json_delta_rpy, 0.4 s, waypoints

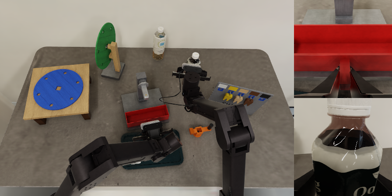R 605 -225 133, 96 -22 -18, -22 -97 6, 58. L 336 -17 42, 83 20 -53, 23 -97 0, 12. Camera 1 3 873, 50 -1 -87, 0 -100 1

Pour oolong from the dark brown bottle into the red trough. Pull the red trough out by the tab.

{"right": {"position": {"x": 4.3, "y": 4.6, "z": 29.5}, "rotation": {"roll": 0.8, "pitch": -4.6, "yaw": 0.9}, "grip": 0.50}, "left": {"position": {"x": -10.9, "y": -2.0, "z": 0.2}, "rotation": {"roll": -0.2, "pitch": 0.0, "yaw": 0.0}, "grip": 0.00}}
